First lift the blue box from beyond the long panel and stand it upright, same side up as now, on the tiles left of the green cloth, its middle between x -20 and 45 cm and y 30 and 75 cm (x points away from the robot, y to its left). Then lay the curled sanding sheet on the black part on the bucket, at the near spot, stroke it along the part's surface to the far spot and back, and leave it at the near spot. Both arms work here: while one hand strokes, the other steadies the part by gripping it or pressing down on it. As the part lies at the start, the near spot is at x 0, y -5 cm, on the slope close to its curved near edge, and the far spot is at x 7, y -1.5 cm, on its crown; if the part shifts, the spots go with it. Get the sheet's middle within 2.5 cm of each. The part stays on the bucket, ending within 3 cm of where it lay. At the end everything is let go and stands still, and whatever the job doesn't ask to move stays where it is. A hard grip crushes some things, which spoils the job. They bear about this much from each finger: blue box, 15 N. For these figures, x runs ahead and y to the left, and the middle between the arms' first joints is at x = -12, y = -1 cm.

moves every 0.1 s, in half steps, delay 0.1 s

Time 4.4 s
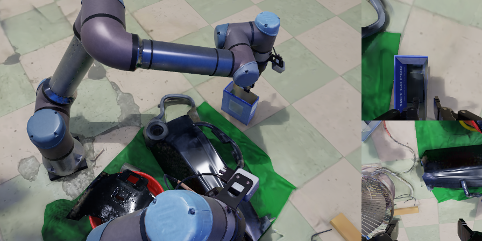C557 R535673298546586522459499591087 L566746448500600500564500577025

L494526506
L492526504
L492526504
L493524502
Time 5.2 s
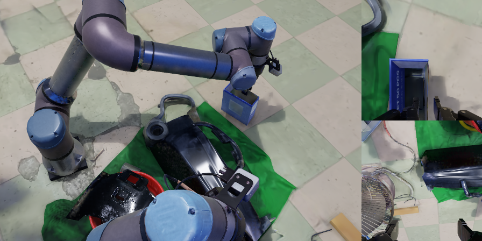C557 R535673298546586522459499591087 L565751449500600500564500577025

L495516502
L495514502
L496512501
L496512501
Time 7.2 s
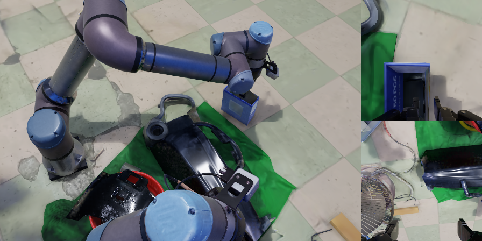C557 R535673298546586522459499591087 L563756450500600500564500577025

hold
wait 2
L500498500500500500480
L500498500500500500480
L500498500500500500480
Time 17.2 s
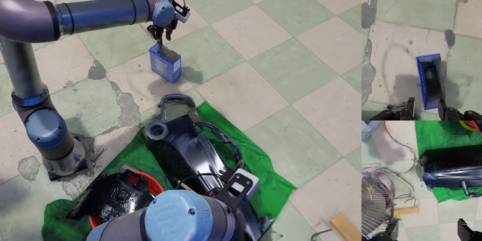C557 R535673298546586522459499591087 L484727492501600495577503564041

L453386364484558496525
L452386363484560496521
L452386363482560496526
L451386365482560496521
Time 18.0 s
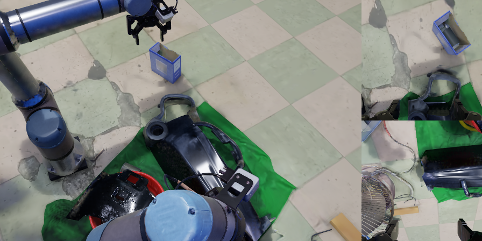C557 R535673298546586522459499591087 L474703463498598482597506524080

L497490490
L499494496
L501496498
hold
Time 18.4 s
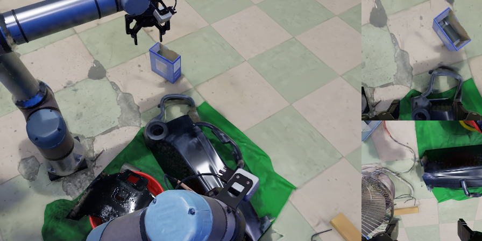C557 R535673298546586522459499591087 L473701461498598482597507522080

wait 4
L506510489500502500500
L520534456499510497500
L536570407495520496500
L547612347491532495500
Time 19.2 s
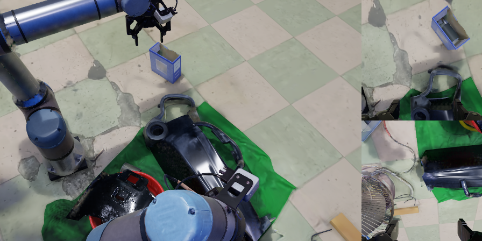C557 R535673298546586522459499591087 L474702459498598482598506520080

L545652289489544494500
L531628320491536497500
L511650287489544496500
L481668264486550497500
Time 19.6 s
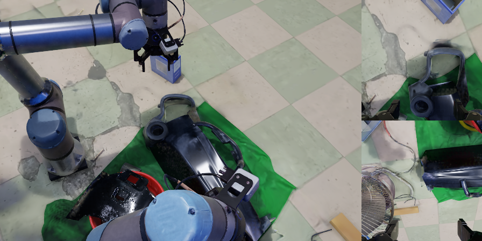C557 R535673298546586522459499591087 L480717439497598478600504505080

L476638306488540498500
L447656289486546497500
L415664288485550499500
L424630334488540498500
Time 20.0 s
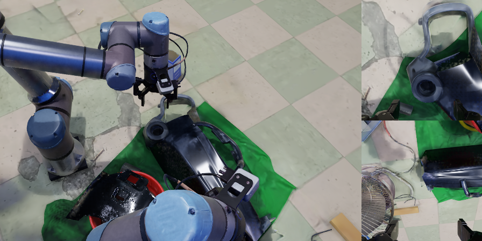C557 R535673298546586522459499591087 L478735413494596474599502487080

L399634338487542500500
L386628357489542500500
L383618377489540502500
L398596406491532501500
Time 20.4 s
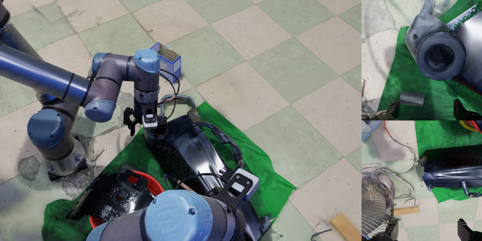C557 R535673298546586522459499591087 L467751392490595470595501469080

L426566439495522502500
L453540466497512501500
L475522482497506501500
L486510493
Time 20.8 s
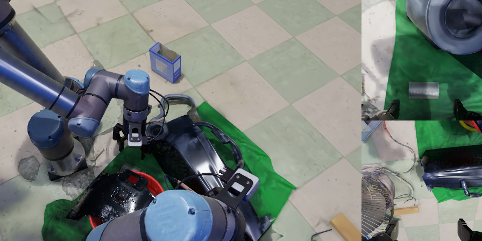C557 R535673298546586522459499591087 L458760383486594469591500459080

L492506497
L496502499
hold
hold
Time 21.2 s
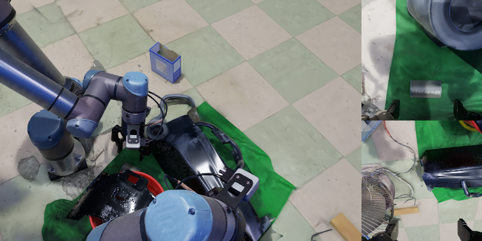C557 R535673298546586522459499591087 L456761383486594469591500458080

hold
hold
R500500500500500500485 L499510497
R500500500500500500485 L498520495
R500500500500500500471 L497528490
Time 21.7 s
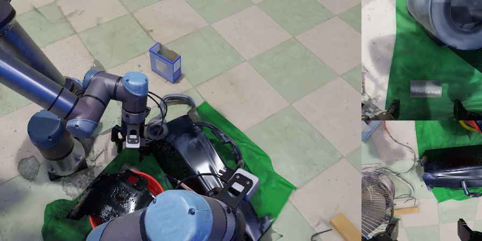C557 R535673298546586522459499591087 L456761383486594468591500458080

R500500500500500500471 L496534488
R500500500500500500467 L495538485
R500500500500500500471 L495538485
R500500500500500500482 L495530490
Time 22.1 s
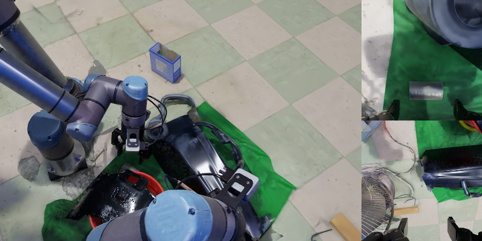C557 R535673298546586522459499591060 L456765381486594468591500458080

R500500500500500500471 L497528490
R500500500500500500482 L497526490
R500500500500500500486 L497524490
R500500500500500500471 L497524490
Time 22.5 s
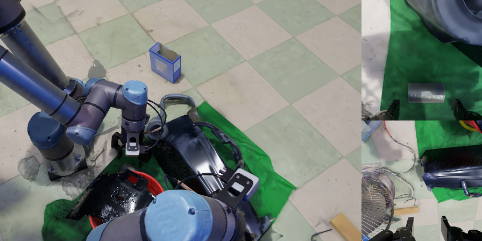C557 R535673298546586522459499591038 L455769380486594468591500458080

R500500500500500500481 L496524492
R500500500500500500485 L498522493
R500500500500500500485 L498520493
R500500500500500500481 L498518493
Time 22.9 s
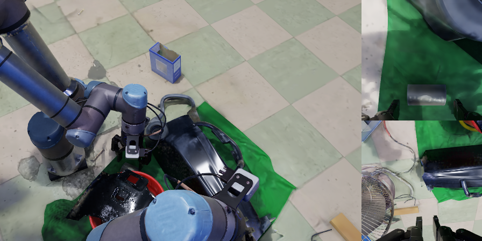C557 R535673298546586522459499591016 L455772379486594468591500458080

R500500500500500500485 L498516493
R500500500500500500485 L498516495
R500500500500500500485 L498514495
L499514496
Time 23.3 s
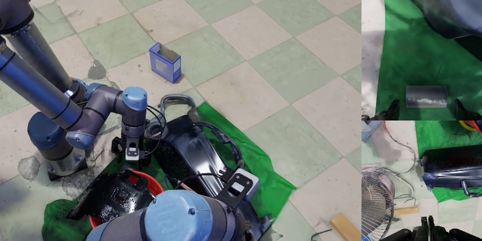C557 R535673298546586522459499591002 L455774378486594468591500458080

L499512496
L499510497
L499510497
L499508497
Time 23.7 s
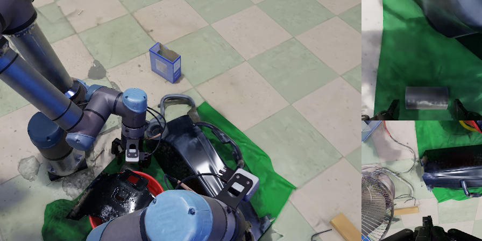C557 R535673298546586522459499591000 L455775378486594468591500458080

L499508497
L499508497
L499508497
L499508497
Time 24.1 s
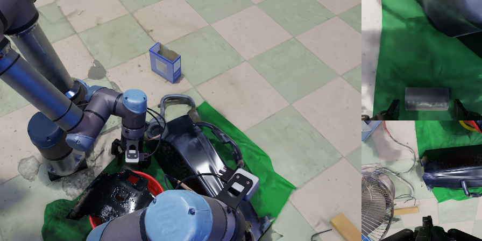C557 R535673298546586522459499591000 L454776377486594468591500458080

L499508497
L499508497
L499508497
L499508497
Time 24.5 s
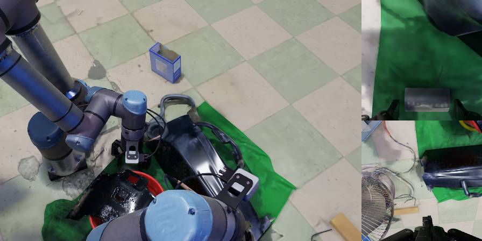C557 R535673298546586522459499591000 L454777377486594468591500458080

L499508497
L501506498
hold
hold
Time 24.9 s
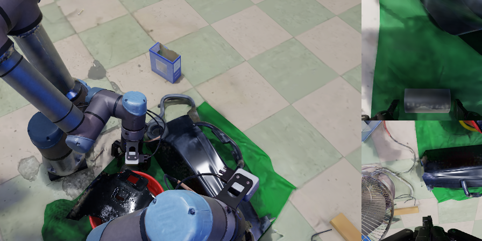C557 R535673298546586522459499591000 L454778377486594468591500458080

hold
hold
hold
L500500500502500501460
L500500500502500501460
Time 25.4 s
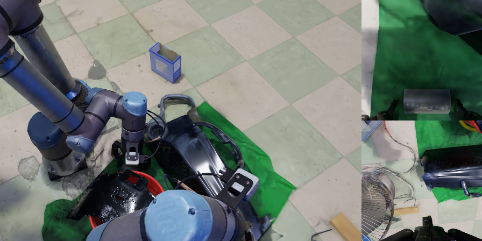C557 R535673298546586522459499591000 L454778377486594469591500458080

L500500500500500500460
hold
L502498501500500500460
L502498501500500500460
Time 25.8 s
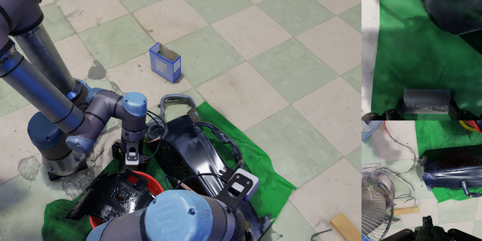C557 R535673298546586522459499591000 L454778377485594469591500458066

L502498501500500500460
L500498500500500500460
hold
hold
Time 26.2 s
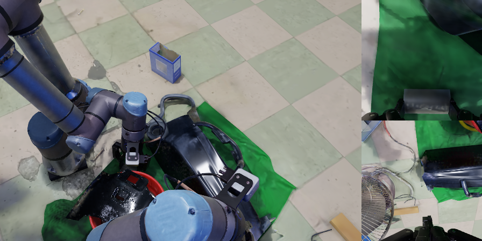C557 R535673298546586522459499591000 L454778377485594469591500458066

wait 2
L502486505
L505470510
L511430523
L517396536
L520364545
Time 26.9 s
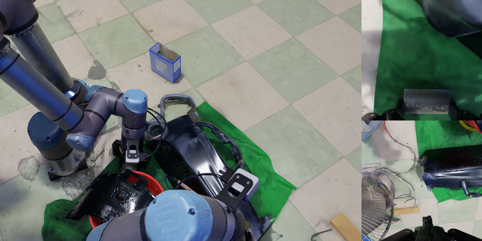C557 R535673298546586522459499591000 L455774378485594469591501458066

L521344552
L522334551501498498490
L521330548501496498490
L517332530501490498490
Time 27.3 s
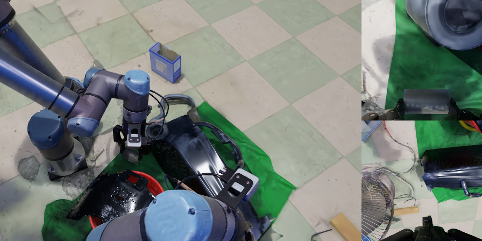C557 R535673298546586522459499591000 L458757383485594469591500458066

L515334512501484498490
L510340484499474497490
L508346460499466496490
L504352431499458496490
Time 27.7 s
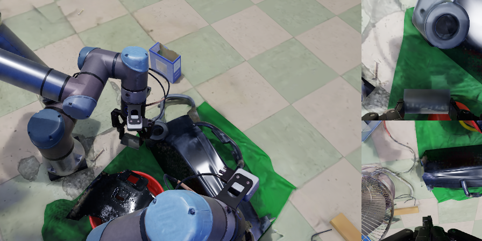C557 R535673298546586522459499591000 L460737385488594468593500464066

L499356408500450494490
L496360392500446494490
L495362383498442493490
L493362378499440491490
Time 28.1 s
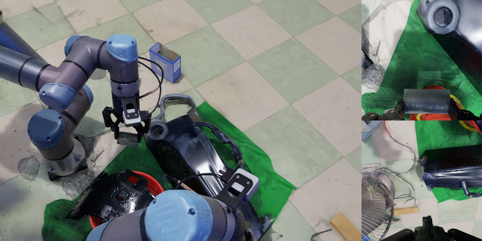C557 R535673298546586522459499591000 L460719375497594467599497483066

L492364376499440491490
L494396406498454493490
L495428437498468495490
L497460463497482497490
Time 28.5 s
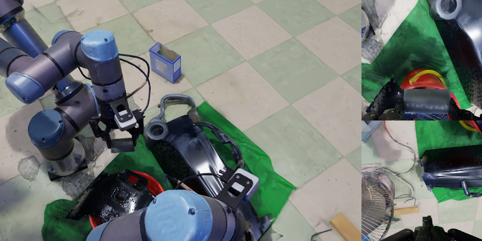C557 R535673298546586522459499591000 L460704362508594468600494506066

L498480482498490499490
L499490491
L499496496
hold
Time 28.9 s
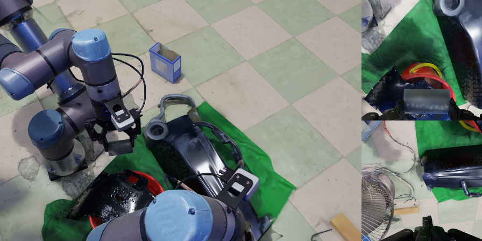C557 R535673298546586522459499591000 L459700358511594467599493512066

hold
hold
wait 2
L502502501
L503504497502498501490
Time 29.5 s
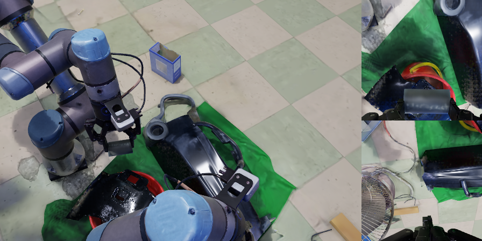C557 R535673298546586522459499591000 L459700358511594467599493513066

L503508491504492501490
L505514485505486504490
L506520477509480505490
L507526469511474506490
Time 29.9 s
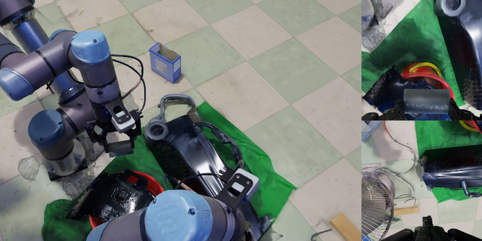C557 R535673298546586522459499591000 L460701357511594469599494515066

L509530463511468506490
L510534455513464505490
L510536448514458503490
L508538441513456500490
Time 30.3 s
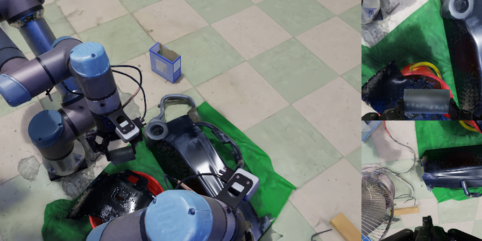C557 R535673298546586522459499591000 L461704353512596475596495527066

L508538437511452498490
L506536432510450495490
L503534427509448493490
L500534423508448490490
